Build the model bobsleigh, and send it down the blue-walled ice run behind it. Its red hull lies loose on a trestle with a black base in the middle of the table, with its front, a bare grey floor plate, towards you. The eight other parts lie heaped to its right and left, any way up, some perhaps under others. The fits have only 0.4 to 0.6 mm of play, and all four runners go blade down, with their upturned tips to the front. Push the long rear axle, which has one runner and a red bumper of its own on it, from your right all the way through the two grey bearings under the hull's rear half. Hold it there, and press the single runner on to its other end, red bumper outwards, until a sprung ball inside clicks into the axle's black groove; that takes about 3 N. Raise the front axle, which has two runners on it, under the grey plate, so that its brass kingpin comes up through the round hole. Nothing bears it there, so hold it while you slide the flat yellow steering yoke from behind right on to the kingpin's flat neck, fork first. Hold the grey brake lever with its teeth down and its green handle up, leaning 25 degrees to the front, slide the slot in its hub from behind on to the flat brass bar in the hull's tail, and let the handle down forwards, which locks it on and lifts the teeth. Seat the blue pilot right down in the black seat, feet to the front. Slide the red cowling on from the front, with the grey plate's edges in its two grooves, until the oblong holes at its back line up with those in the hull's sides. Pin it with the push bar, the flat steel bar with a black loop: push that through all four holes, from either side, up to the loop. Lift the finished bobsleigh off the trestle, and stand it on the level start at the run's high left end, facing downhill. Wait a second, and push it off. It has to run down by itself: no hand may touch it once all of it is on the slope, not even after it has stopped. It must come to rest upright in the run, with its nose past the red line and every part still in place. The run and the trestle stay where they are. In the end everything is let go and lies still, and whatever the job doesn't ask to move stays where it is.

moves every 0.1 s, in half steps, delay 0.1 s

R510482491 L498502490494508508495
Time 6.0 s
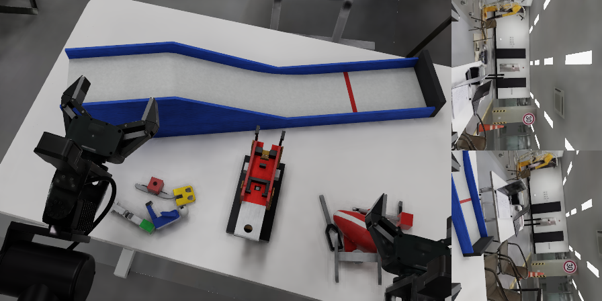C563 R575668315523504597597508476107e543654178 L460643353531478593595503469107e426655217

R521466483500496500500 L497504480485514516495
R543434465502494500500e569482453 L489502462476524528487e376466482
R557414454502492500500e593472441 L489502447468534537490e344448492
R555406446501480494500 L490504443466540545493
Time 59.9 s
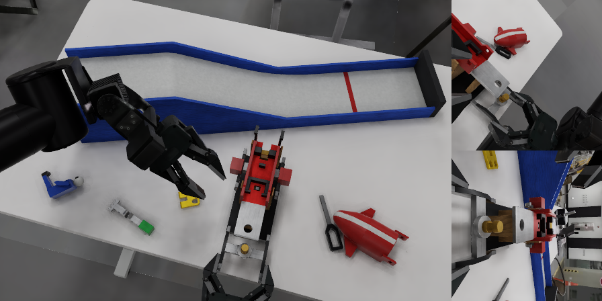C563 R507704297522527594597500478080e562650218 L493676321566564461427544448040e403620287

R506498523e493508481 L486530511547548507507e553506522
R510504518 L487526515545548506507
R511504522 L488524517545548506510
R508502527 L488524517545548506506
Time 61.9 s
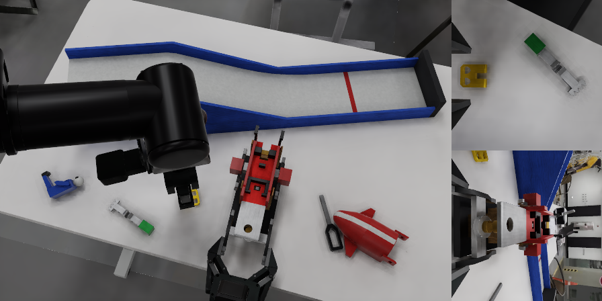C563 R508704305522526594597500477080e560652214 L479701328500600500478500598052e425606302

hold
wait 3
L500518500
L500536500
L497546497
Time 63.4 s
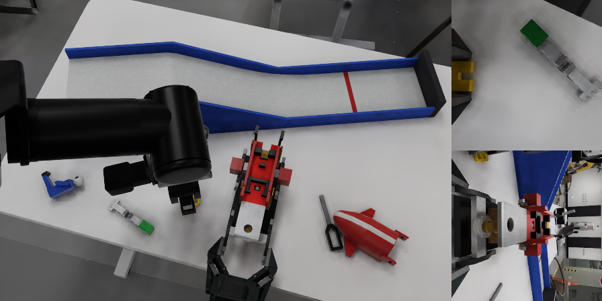C563 R508704305522527594597500477080e560652214 L479712328500600500479500598038e428609301

L498500500500500500467
L500500500500500500467
L498502500500500500467
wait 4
L500480500
L500460500
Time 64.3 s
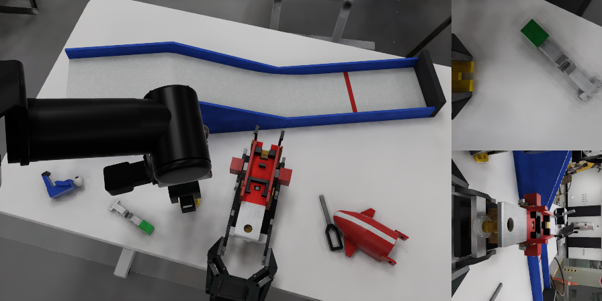C563 R508704305522527594597500477080e560652214 L479712327500600500479500598034e427608301

L509430502501498496490
L515412501502496489490
L532396495505488476490
L547386489508482465490
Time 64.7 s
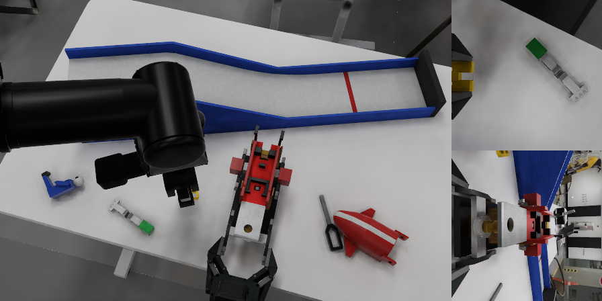C563 R508704305522527594597500477080e560652214 L480698326505600500476501597034e422604302

L557392480507468461490e433482485
L560404475504456464490e442490483
L557426480502448475490
L557444478498442482490
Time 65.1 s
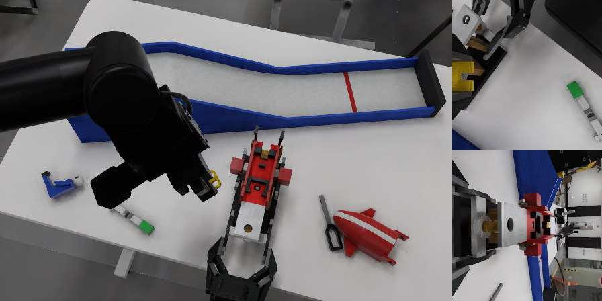C563 R508704305522527594597500477080e560652214 L492678322527596509451505587034e410602299

L551472471490440494490
L547488472487440505490
L546508470483446514490
L546522468478448520490
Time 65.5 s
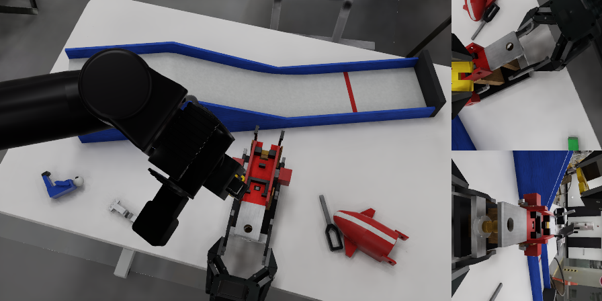C563 R508704305522527594597500477080e560652214 L502672318523596515419510557034e412606298

L541538474477452526490
L537546475476458528490
L524544482482474519490e559532496
L513540493492488508490
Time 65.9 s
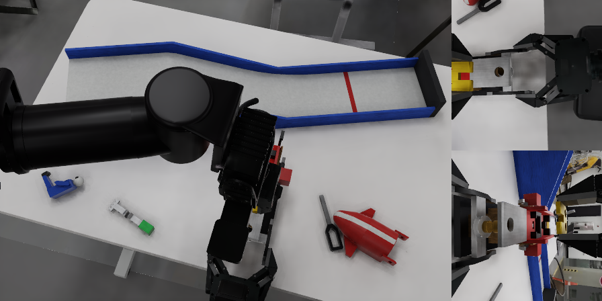C563 R508704305522527594597500477080e560652214 L509679313503600504404501527034e425612299

L502536500497494503490
L503532497
L501520498
L501508498
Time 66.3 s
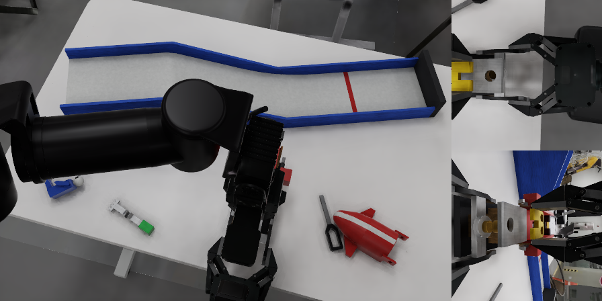C563 R508704305522527594597500477080e560652214 L510685313500600502403500523034e429616298

hold
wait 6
R498492500
R496486501
R498484500
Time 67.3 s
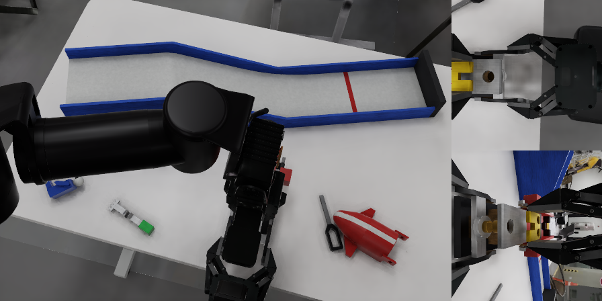C563 R508703304522527594597500477080e560652214 L510686313500600502403500523034e429616298

R502486501
R502492501
R502494501
hold
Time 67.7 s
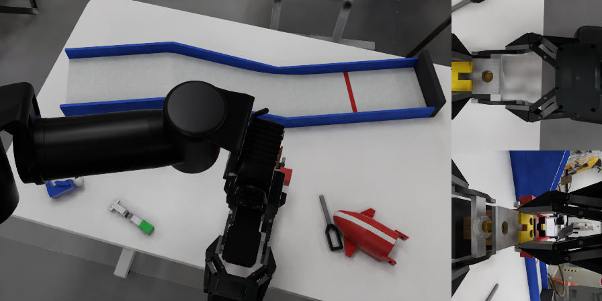C563 R508702305522527594597500477080e561651214 L510686313500600502403500523034e429616298

hold
hold
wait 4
R500496500
R500490500
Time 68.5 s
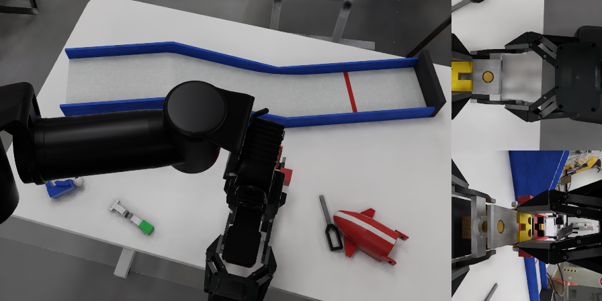C563 R508701305522527594597500477080e562651214 L510686313500600502403500523034e429616298

R500488500
R498488500502502500490
R498488500
R496486499e499504488
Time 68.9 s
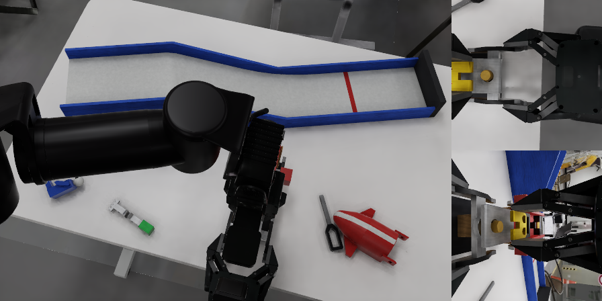C563 R508699305523526594597499476080e562651214 L510686313500600502403500523034e429616298

R496490501e499504488
hold
hold
hold
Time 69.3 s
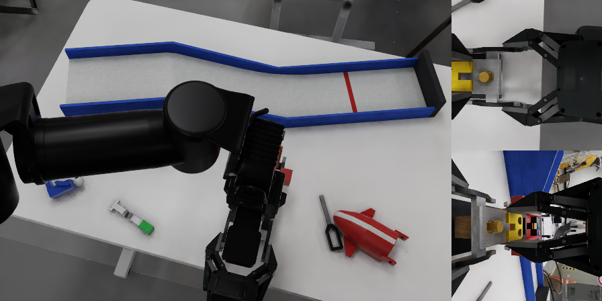C563 R508698305523526594597500476080e562651213 L510686313500600502403500523034e429616298

L500504498
L500510498
L499514496499502502490
L499516496
L500510498
L498504500
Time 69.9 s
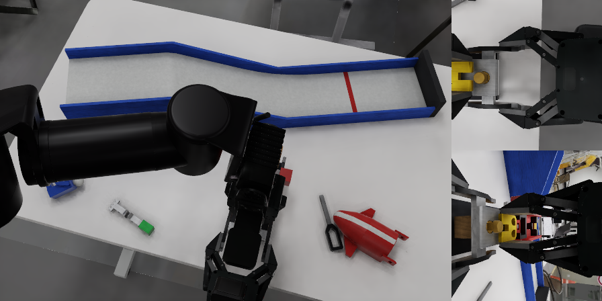C563 R508698305523526594597500476080e562651213 L510688312499600501403499524034e430617298

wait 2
L497500497
L497500495
L496500491
L496500491
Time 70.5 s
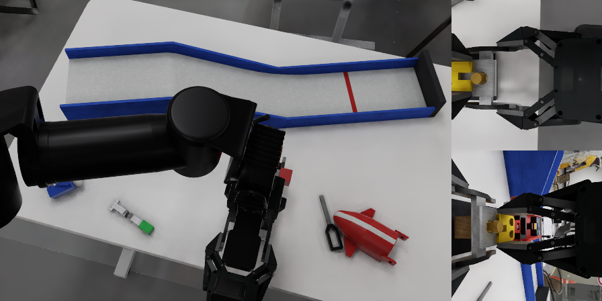C563 R508698305523526594597500476080e562651213 L510689311500600501403499524034e430617298

L496502491
L496502491
L496500491
L496500493
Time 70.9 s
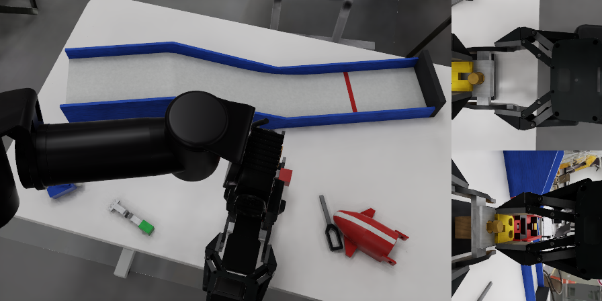C563 R508698304523526594597500476080e562651213 L510689311500600502403499523034e429617298

L496502493
L496502493
L498502492
L498502492
L498502492
L496502493
L498502492
L498502492
L499502494
L499502494
L499502494
L500502498
L501502504
L502500508
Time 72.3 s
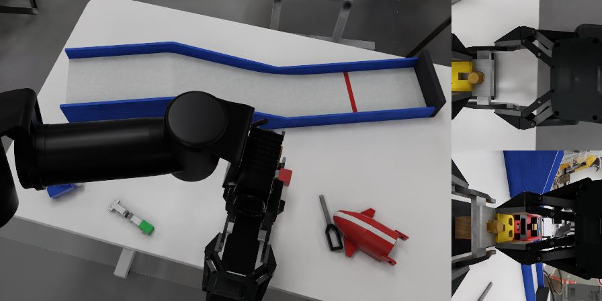C563 R508698305523526594597500476080e562651213 L510689311499600501403499524034e429617298

L502498508
L501500506
L501500504
hold
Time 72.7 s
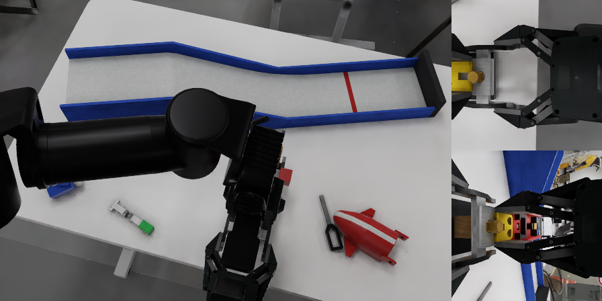C563 R508698305523526594597500476080e562651213 L510689311499600501403499524034e429617298

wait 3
L499500506
L498500509
L499500502
L497500495
L495500489
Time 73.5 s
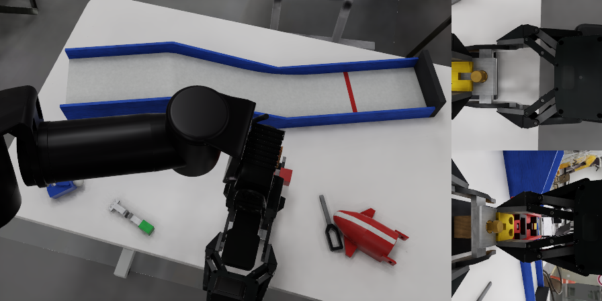C563 R508698305523526594597500476080e562651213 L510689312499600501403499524034e429617298

L494500485
L496500491
L499500494
hold
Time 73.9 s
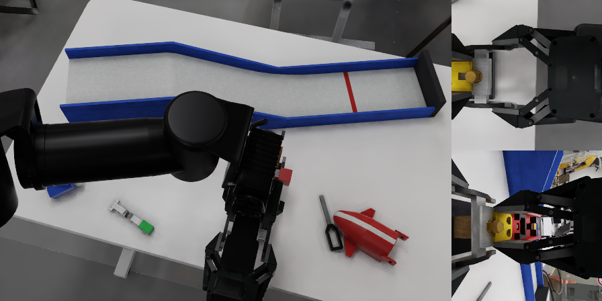C563 R508697305523526594597500476080e562651213 L509689310499600501403499524034e428617298

hold
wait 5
L499500496
L498500492
L498500490
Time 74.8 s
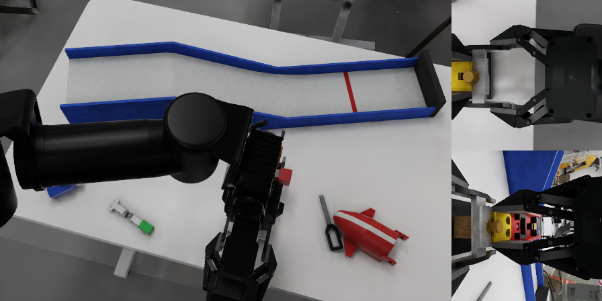C563 R508698305523526594597500476080e562651213 L509689309499600501403499524034e428617297

L498500490
L498498490
L498498490
L499500496
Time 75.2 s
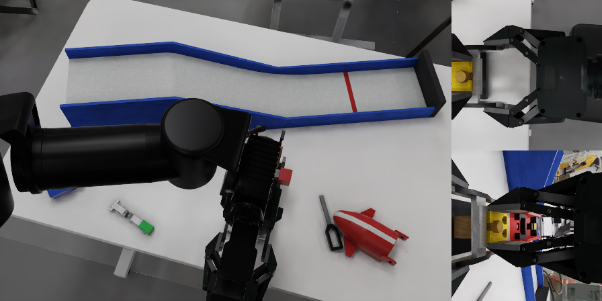C563 R508697305523526594597500476080e562651213 L509689307499600501403499524034e427618297

hold
hold
hold
R502500500500500500518 L500500500500500498518
R502500500500500500518 L500500500500500498518
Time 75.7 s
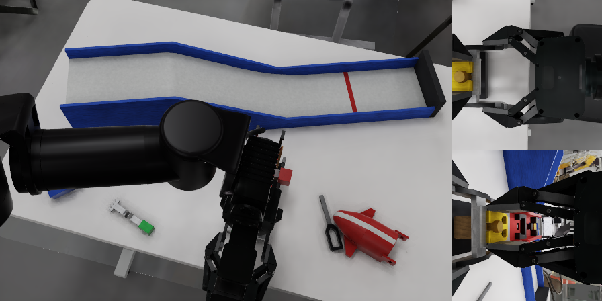C563 R508697305523526594597500476080e562651213 L509689307499600501403499524034e427618297

R502500500500500500516 L500500500500500500516
R500500500500500500506 L502498500500500500505
hold
hold
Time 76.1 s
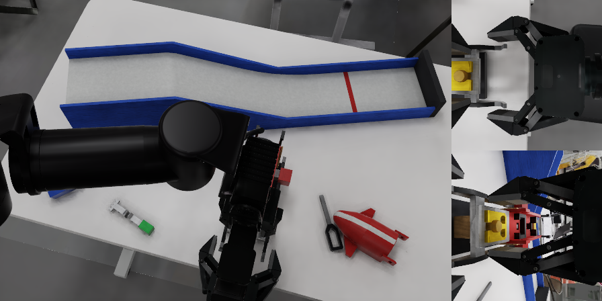C563 R508697305523526594597500476097e563651212 L508689307499600501403499524050e426618297

hold
R496496482 L500480500
R492490465 L500462500
R490480441498494499500 L487444507500492498500
R491468428500488498500 L474438510495484497500
R521434458501464498487 L434478518486462493500
